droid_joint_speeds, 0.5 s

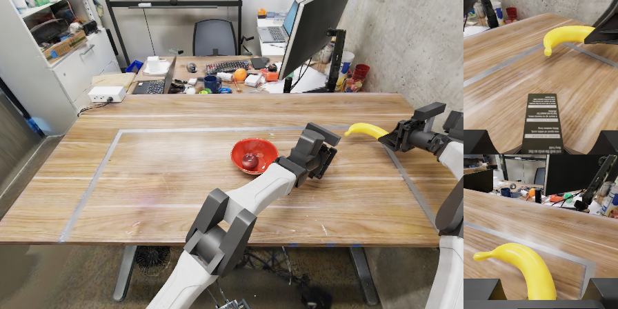R joints -31 151 128 -8 -52 -25, 615 -478 74, 86 40 -31, 42 -91 -1, 29. L joints -41 160 140 -4 3 1, 535 -235 41, 65 -64 -41, -71 -71 0, 37. Camera 25 36 634, 69 1 -73, 0 -100 -2

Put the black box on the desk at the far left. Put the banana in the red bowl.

[0.00, 0.00, 0.00, 0.00, 0.00, 0.00, 1.00, 0.00, 0.01, 0.01, -0.01, 0.00, 0.01, 1.00]
